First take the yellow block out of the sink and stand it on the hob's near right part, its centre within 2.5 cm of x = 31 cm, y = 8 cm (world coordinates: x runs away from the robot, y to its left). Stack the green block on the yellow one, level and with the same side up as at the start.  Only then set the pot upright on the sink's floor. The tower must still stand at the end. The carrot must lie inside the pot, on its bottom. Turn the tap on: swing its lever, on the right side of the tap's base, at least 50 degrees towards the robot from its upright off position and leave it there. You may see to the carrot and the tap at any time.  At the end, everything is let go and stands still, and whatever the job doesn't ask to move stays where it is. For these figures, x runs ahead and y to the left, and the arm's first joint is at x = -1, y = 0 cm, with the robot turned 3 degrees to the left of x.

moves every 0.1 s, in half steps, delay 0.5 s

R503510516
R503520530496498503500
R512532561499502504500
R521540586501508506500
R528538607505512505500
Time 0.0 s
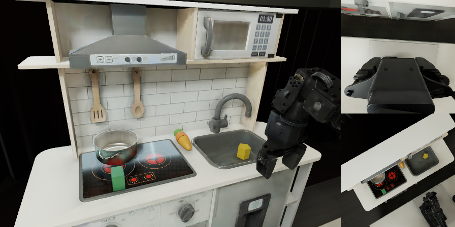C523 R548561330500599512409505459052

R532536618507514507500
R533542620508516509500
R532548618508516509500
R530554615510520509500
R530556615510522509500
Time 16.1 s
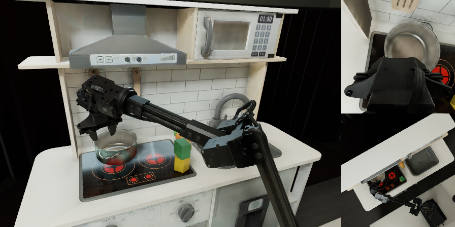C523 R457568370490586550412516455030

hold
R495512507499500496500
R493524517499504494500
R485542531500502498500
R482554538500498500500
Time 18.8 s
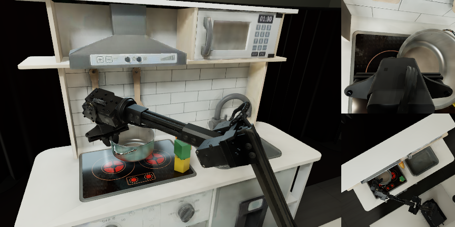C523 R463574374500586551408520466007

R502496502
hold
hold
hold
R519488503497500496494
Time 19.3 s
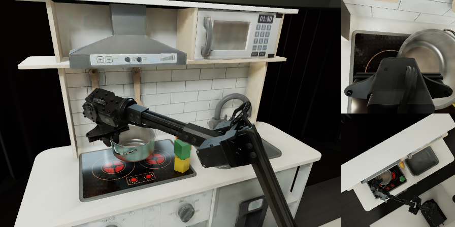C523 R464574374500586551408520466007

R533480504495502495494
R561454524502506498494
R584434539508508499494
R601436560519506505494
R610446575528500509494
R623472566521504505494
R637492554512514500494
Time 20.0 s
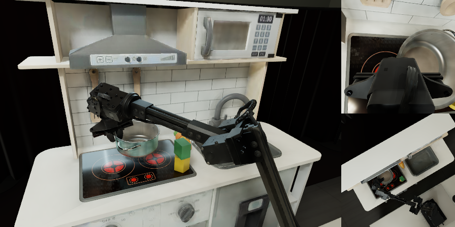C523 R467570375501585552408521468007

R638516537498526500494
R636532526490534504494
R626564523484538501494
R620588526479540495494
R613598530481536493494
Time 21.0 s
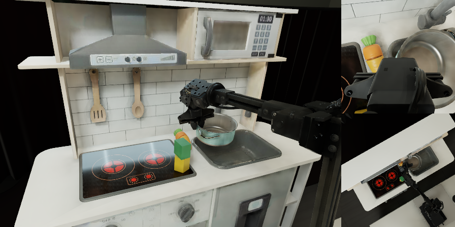C523 R527574396521583552403524501007

R509544503
R502532502
R500516498498498500514
R498506498498498500506
R496502499498500500515
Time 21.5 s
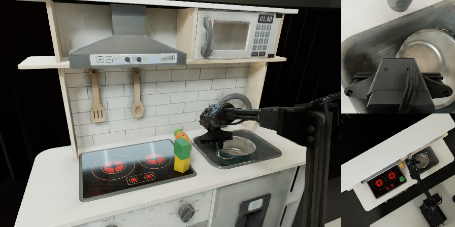C523 R541595400530586541405527513007

R496506499498500500509
R496508499498500500507
R496508499
R496506499
R496506499
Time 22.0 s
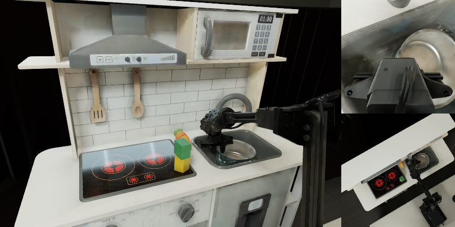C523 R541596401530585543404526514017

R498506498
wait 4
R489472498500498502500
R479444493503494504500
R461420486501484508507
R446402481502476512507
R434406479501466518515
R425422478498456523512
R419462487496454523516
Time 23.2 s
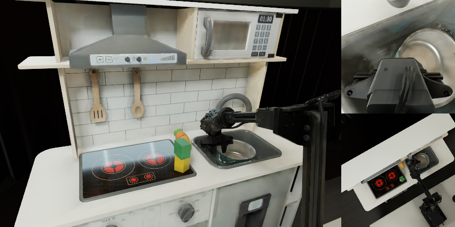C523 R541594400529586542404526514023

R416496496493456519510
R439512498494470513507
R463514498497482509500
R484514501499492504500
R492506499
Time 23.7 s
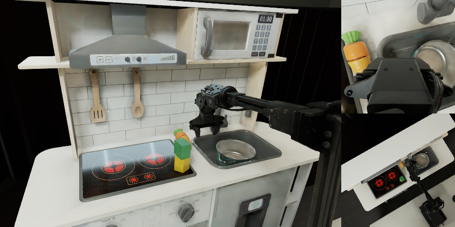C523 R527577397506590544402513487042

R496502499
R496502499
R494502499
R496502499
R498502498
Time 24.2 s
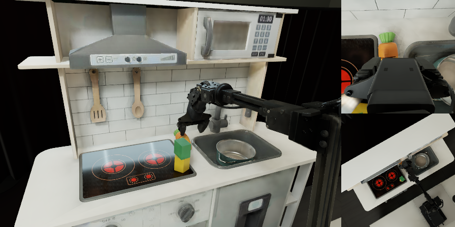C523 R517577396490590542405503470051

R498502500
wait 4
R489516498496494501500
R477530498494490503500
R474546502494492503500
R477552508496494501500
R488542510
R496530511
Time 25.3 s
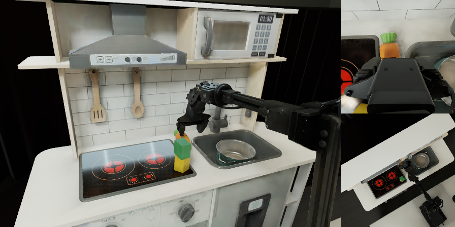C523 R516577396488590542405502468051

R503510506500502500489
R505496503500504500489
R507492503500502500477
R507494503502502500483
R504496501502502500489
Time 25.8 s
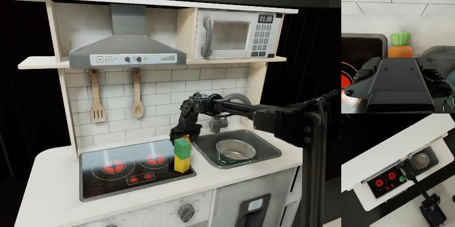C523 R511587398485591538407500463051

R502494502500502500489
R504496501500502500489
R513468504
R519442503504504501490
R522456500502504502490
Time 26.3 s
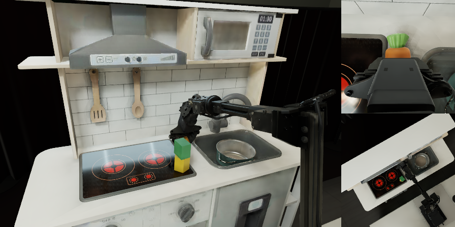C523 R511587398485591538407500463036

R528480497500504500490
R520494499
R508494499
R506496499
R504496499
R504496497
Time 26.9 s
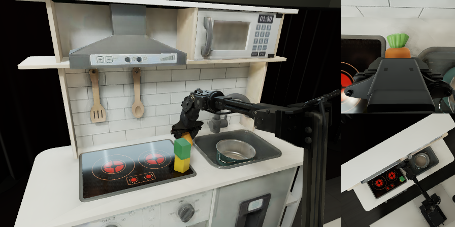C523 R513583398485591538407500464036

R504496497
R502496500
R502498500
hold
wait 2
R518498501
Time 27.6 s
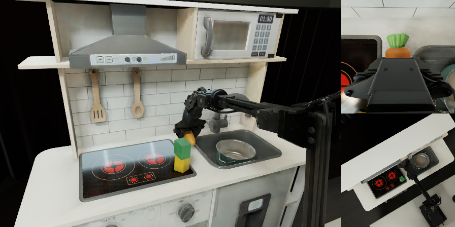C523 R514582398486591539406500465036

R537494504502502502490
R583496498500508500490
R618500492494514499490
R642510502496522499490
R650518511498526498490
R626562513491526497490
R596598516487522498490
R551596512489512498490
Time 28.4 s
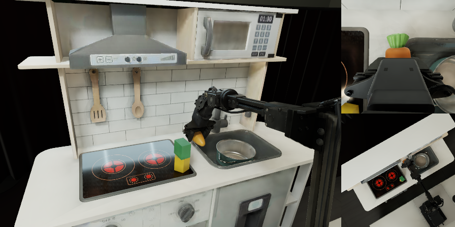C523 R527583397487592536406500466036

R521584505492506499490
R504552501
R500534500
R498514502500500498514
R496502503
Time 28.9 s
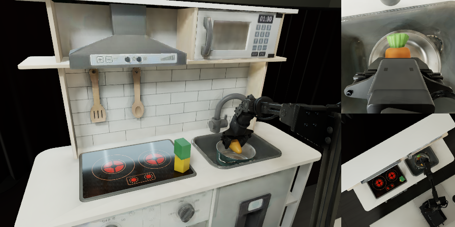C523 R552592398494594534402500481036

R498498502500500500509
hold
hold
hold
hold
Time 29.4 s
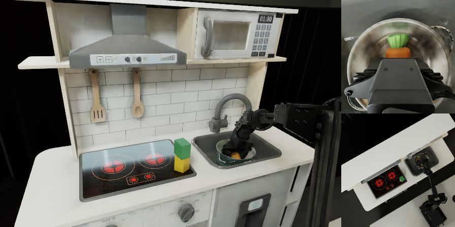C523 R553601399494595532402500483047

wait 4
R503472504504502499500
R503442506506504499500
R503416528525502502492
R502402548541500505492
R503416552550502508485
R504440548550504508489
R506448562554504509485
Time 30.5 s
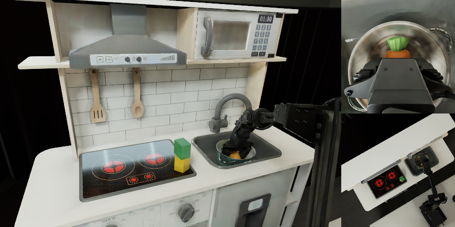C523 R553599399494595532401500483048

R505444576558504508490
R488466575540502507494
R469486570523498504500
R474516547506498501500
R486522527
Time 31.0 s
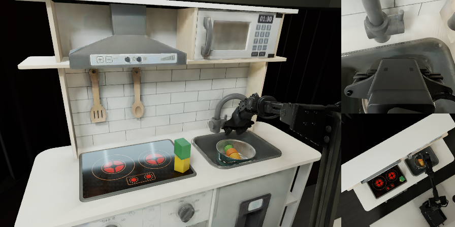C523 R553580413489573568401500484027

R494512511
R497504505
R494500501
R494500501
hold
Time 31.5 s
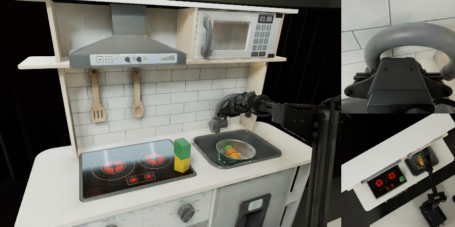C523 R551575427488556582401500486021

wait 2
R498500500498500500495
R498500500498500500495
R498500500500500500495
R502500500500500500495
R502502498500500500495
R502500500500500500495
R502500500498500500495
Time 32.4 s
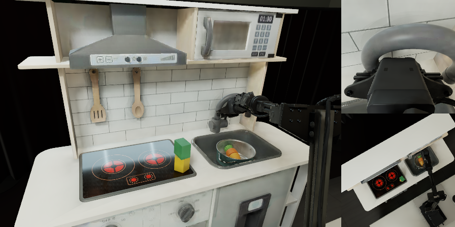C523 R551575428489556582401500486017

R500500500500500500495
R500500500502500500495
R500500500500500500495
R498502500498500500495
R512498486502502500509
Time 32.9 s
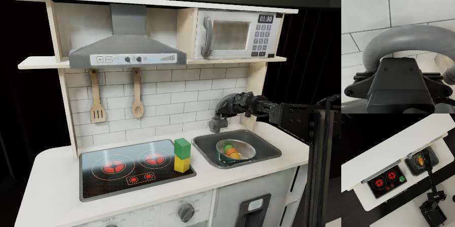C523 R551575428489556582401500486008

R526498473
R525510465
R520524464498502498500
R517530471
R516536477498502498509
R511546484494502499500
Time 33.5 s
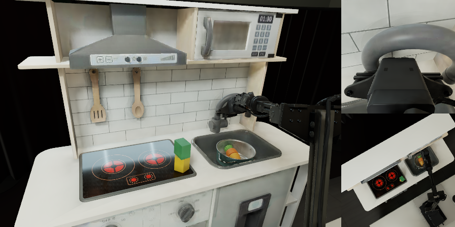C523 R551575427489555583401500487009

R505552491492500501500
R503532495494500501500
R503520495494502501500
R504516497
R504514497
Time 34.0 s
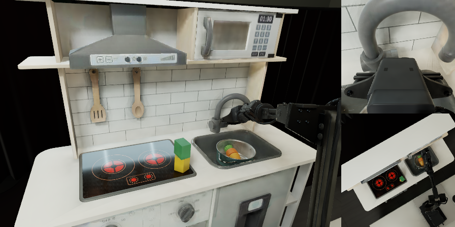C523 R554581421489555583401501487010

R506514497
R506514497
R504512499
R502510498
R502508498
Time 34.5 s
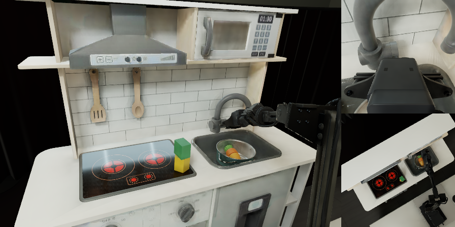C523 R554582420489555583401500486010

R502506500
R500504500
hold
R500502500500500500514
R500502500500500500510
R500496502500500500505
R498486502
R500486502
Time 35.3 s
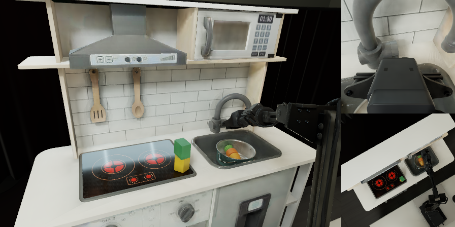C523 R554583420489555583401500486010

R500490502
R502480486
R505470471500498502500
R480456455502496500500
R454442443504496499500
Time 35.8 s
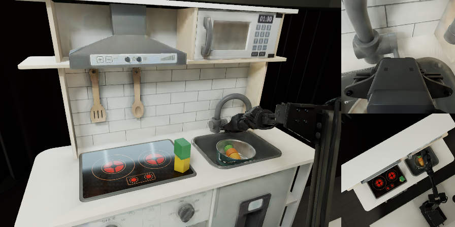C523 R554586420489558581401500487020

R438438435504496499500
R430440435504494499500
R437444438504494497500
R444448443
R459458462506498499500
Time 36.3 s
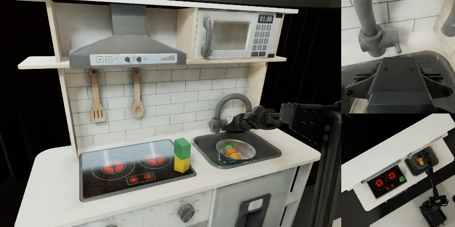C523 R554584414489560580401499487020

R472472476
R486486488
R493494493
R497496496
R498496498
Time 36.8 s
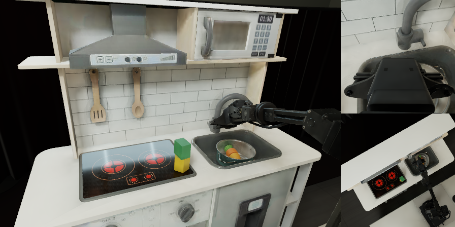C523 R540571400489558581401500487020

R497496496
R497496496
R500496498
hold
hold
hold
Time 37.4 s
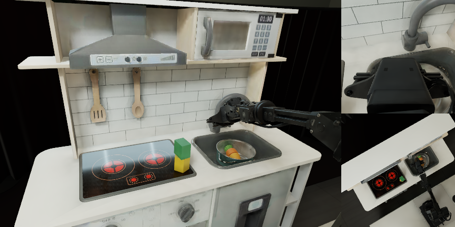C523 R538570399489558581401500486020

hold
hold
hold
hold
hold
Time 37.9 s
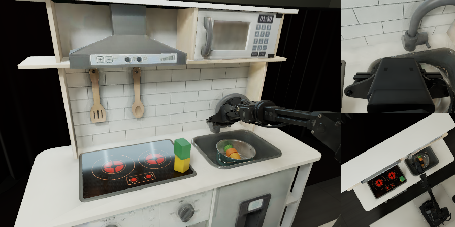C523 R538569399488557581401500486020

hold
hold
hold
hold
hold
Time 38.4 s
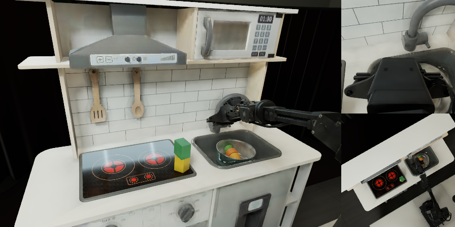C523 R538569398489557581401500486020

done
